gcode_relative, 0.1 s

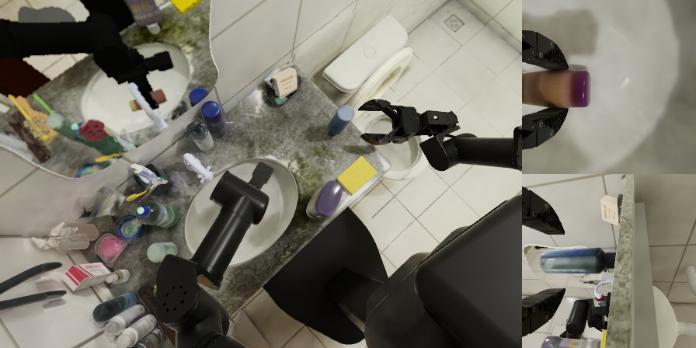R 304 -294 91, 64 76 12, -77 64 1, 77. L 347 117 -106, 1 0 -100, -94 -33 0, 53. Camera 252 142 912, 15 -14 -98, -65 -76 0

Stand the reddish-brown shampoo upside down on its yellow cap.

T1 G91 G1 X0.0 Y0.0 Z0.0 A0.0 B0.0 C0.0 S77.3
T2 G91 G1 X1.7 Y-13.9 Z18.7 A-5.1 B-2.1 C-1.0 S12.0
